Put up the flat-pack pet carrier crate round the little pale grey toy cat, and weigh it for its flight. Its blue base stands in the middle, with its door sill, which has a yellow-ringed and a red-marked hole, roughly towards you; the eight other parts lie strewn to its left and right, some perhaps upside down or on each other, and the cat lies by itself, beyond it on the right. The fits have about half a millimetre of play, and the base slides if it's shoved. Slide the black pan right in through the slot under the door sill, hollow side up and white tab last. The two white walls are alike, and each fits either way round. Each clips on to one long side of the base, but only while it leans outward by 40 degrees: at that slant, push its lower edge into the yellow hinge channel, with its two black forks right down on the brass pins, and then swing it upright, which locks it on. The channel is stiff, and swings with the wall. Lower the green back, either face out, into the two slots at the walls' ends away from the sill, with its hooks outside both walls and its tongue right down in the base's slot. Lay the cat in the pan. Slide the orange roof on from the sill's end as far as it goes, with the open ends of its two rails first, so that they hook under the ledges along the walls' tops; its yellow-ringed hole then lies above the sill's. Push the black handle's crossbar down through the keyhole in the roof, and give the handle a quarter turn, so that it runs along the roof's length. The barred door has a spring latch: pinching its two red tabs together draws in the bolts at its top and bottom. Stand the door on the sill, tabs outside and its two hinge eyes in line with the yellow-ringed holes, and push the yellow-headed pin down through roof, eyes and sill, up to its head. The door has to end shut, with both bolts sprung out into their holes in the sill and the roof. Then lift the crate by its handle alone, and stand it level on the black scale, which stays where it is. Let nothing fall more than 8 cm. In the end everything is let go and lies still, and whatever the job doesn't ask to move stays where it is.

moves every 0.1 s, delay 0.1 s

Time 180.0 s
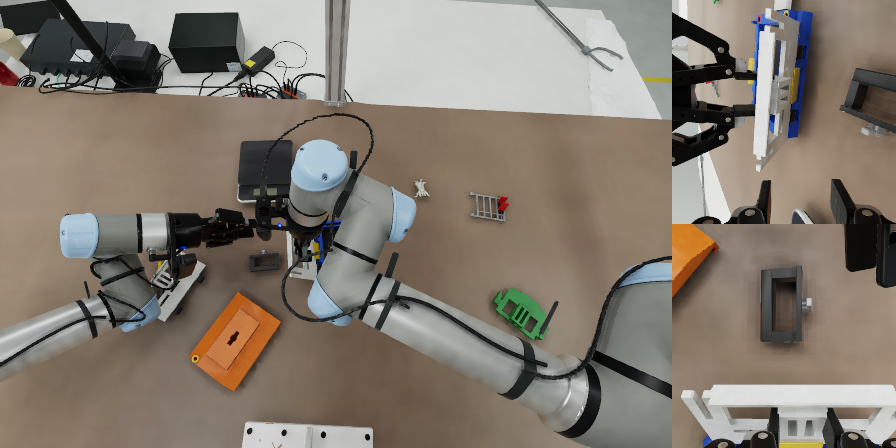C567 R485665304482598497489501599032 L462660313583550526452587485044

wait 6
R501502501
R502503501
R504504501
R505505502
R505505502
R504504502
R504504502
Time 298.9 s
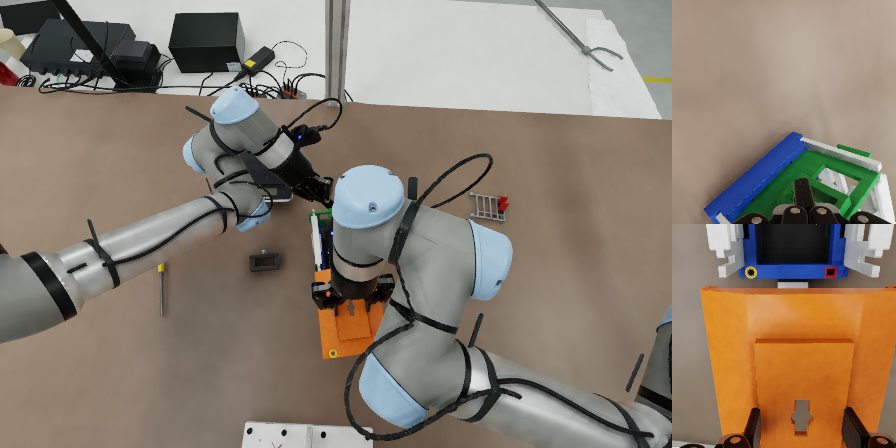C567 R515647265504596473599499512058 L506662329559577477573436474000

R496500507
R497501508
R498503506
R498505505
R498506504
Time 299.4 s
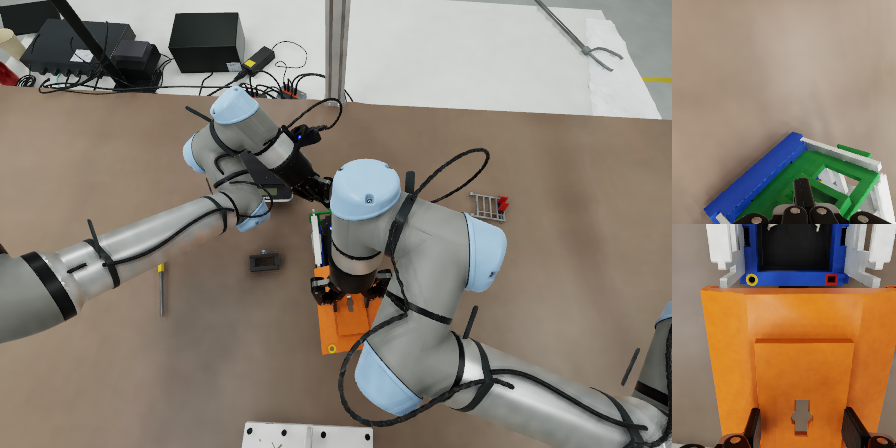C567 R514647267504596472599499512058 L506662329559577477573436474000

R498507504
R498505505
R498504506
R498502506
R498502505
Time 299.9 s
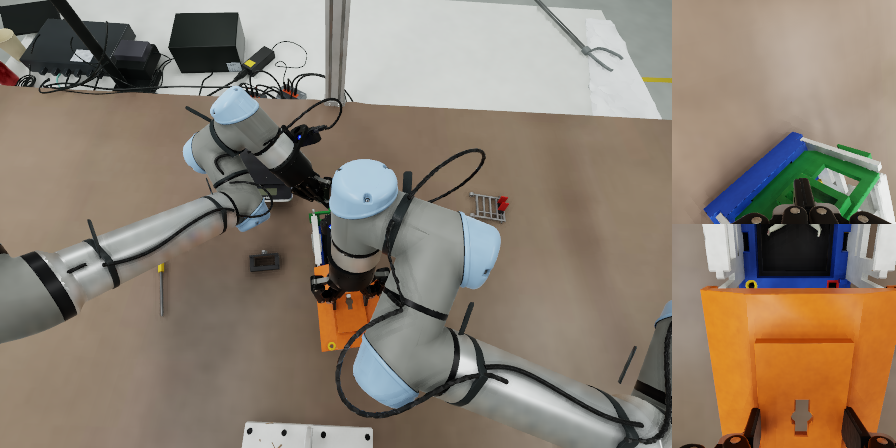C567 R514649268504596472599499512058 L506662329559577477573436474000

R498502504
R499502503
R499503503
R499502503
R498501504
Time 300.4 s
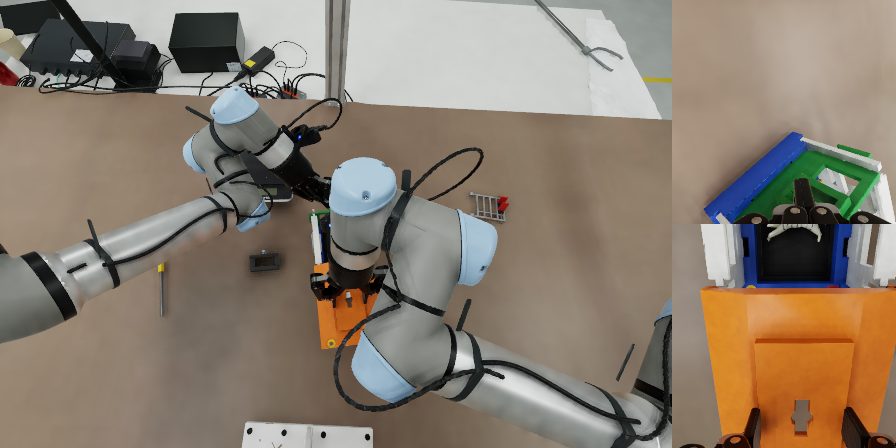C567 R514650269504596472599500512058 L506662329559577477573436474000

R498501504
R498500505
R499500505
R499500505
R499500504
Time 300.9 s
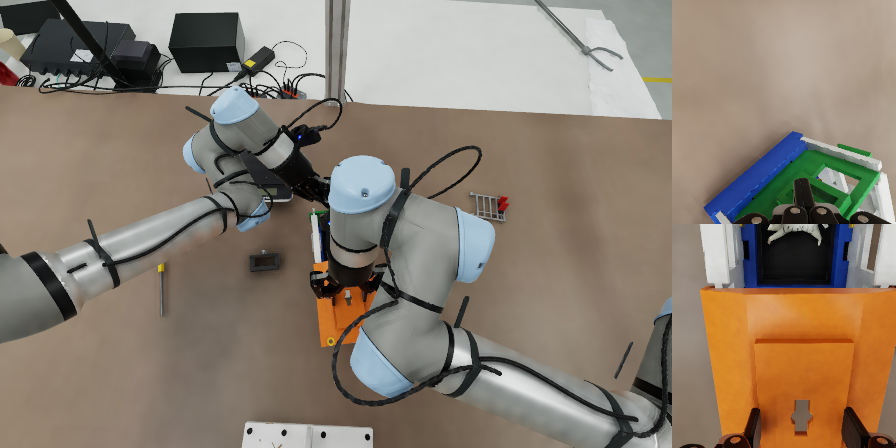C567 R514650270504596472599500512058 L506662329559577477573436474000

R499500504
R499500504
R499500505
R499500504
R499500504
